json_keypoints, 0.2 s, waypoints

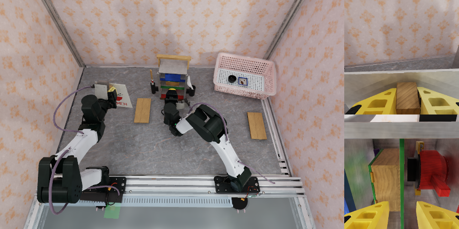R 465 -9 103, 100 -9 0, 0 0 -100, 27. L 386 281 230, 98 -13 -15, -13 -99 0, 18. Camera -165 -1 939, 50 -1 -86, 0 -100 1
{"right": {"points": [345.5, 2.1, 103.1, 465.0, -8.7, 127.1, 465.1, -8.5, 79.8]}, "left": {"points": [268.0, 296.6, 248.0, 383.0, 262.3, 229.6, 388.0, 299.9, 229.5]}}

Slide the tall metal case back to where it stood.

{"right": {"points": [363.2, 1.7, 104.8, 483.0, -7.4, 126.8, 482.6, -7.8, 80.6]}, "left": {"points": [267.9, 296.2, 248.3, 384.2, 270.9, 229.8, 386.8, 290.8, 229.8]}}
